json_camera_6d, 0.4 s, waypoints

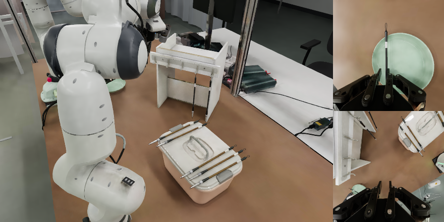R -99 -215 1053, -12 77 63, -16 61 -78, 28. L -418 -204 1605, -25 49 83, 64 73 -24, 23. Camera 878, -1 -79 -62
{"right": {"position": [-0.099, -0.215, 1.053], "rotation": [0.981, 0.188, -0.050, -0.157, 0.610, -0.777], "gripper": 0.028}, "left": {"position": [-0.418, -0.204, 1.605], "rotation": [0.725, -0.474, 0.499, 0.642, 0.728, -0.240], "gripper": 0.023}}

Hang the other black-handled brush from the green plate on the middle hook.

{"right": {"position": [-0.099, -0.215, 1.053], "rotation": [0.981, 0.188, -0.050, -0.157, 0.610, -0.777], "gripper": 0.028}, "left": {"position": [-0.417, -0.194, 1.610], "rotation": [0.718, -0.467, 0.516, 0.646, 0.723, -0.245], "gripper": 0.000}}
